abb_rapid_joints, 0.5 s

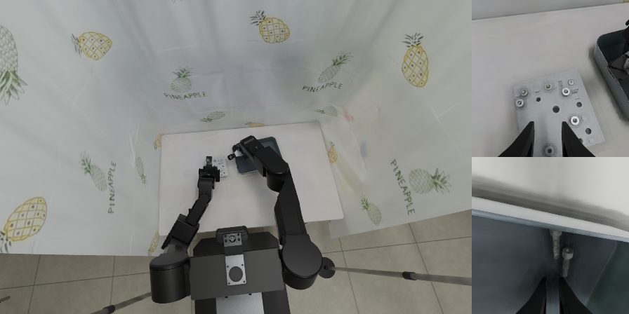R joints -67 2 93 -24 5 56 3, 599 -98 16, 21 5 -98, 90 39 21, 10. L joints 19 -10 -35 102 8 27 -66, 481 82 142, 74 -12 -67, -16 -99 -1, 22. Camera 30 -17 1292, 40 -2 -92, -10 -100 -2
T_ROB_R: MoveAbsJ [-67.1,2.1,93.2,-24.3,5.2,55.6,3.1], vmax, fine, tool0;
T_ROB_R: g_MoveTo 9.6;
T_ROB_L: MoveAbsJ [18.5,-9.6,-34.5,101.7,8.1,26.5,-65.6], vmax, fine, tool0;
T_ROB_L: g_MoveTo 21.7;

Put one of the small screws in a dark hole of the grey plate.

T_ROB_R: MoveAbsJ [-67.6,1.5,91.3,-24.2,3.7,55.6,5.6], vmax, fine, tool0;
T_ROB_R: g_MoveTo 8.8;
T_ROB_L: g_MoveTo 22.0;
